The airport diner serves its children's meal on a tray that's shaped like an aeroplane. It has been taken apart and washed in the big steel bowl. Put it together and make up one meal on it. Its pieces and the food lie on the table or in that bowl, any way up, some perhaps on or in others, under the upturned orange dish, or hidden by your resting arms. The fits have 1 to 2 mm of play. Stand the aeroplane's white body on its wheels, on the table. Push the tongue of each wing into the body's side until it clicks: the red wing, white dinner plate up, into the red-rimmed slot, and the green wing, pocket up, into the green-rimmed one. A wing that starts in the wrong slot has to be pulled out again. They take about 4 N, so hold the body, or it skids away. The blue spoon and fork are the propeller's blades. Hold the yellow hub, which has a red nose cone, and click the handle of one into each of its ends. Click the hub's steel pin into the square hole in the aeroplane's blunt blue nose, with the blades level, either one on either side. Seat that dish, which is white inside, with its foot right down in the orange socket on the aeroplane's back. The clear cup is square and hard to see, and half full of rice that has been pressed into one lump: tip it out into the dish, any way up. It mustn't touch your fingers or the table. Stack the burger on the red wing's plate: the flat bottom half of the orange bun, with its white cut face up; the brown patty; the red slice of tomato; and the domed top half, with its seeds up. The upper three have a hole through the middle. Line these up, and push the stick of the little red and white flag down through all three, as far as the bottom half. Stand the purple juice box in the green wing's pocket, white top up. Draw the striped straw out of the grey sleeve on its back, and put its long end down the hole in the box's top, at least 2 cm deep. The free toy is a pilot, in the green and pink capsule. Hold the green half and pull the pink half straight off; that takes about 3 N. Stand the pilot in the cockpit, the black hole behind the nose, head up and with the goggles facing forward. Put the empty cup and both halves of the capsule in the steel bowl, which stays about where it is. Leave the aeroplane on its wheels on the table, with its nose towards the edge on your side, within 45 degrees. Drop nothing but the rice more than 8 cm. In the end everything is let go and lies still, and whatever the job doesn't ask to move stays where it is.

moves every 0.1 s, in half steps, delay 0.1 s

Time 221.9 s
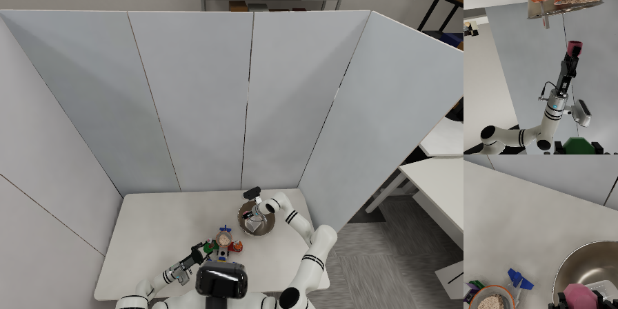C548 R525781387473592528584508553036e582704324 L478759338582466546446480581039e414750262

R580574491490500473490e482530502
R579576481488500473490e480534500
R576582471486500473490
R548576480488500483490
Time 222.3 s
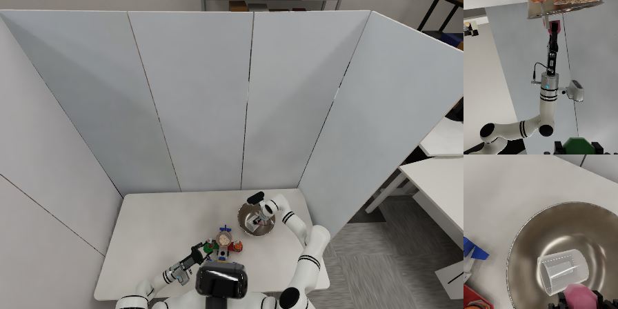C548 R542796385493598521585495553036e579709325 L478759338582466546446480581039e414750262

R522568494495500492490
R502558500
R498550500
R496534502
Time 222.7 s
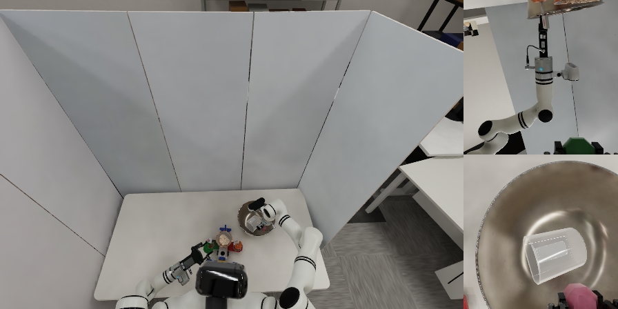C548 R548809383499598517584492553036e575714325 L478759338582466546446480581039e414750262

R496524500
R496512500
R498504500
hold
